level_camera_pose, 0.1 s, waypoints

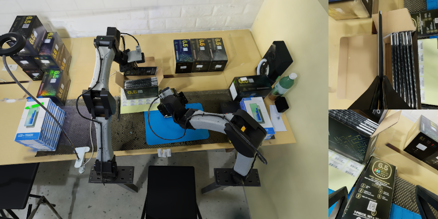R 31 842 504, -19 53 82, 84 -34 42, 98. L -147 755 642, 48 85 23, 12 19 -97, 7. Camera 948, 0 89 47, 100 0 0
R508711376481553582584466542098 L463689410548585523512519403007

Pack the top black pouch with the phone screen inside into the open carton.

R509716380488570571598498519098 L462700412559580513511508401000
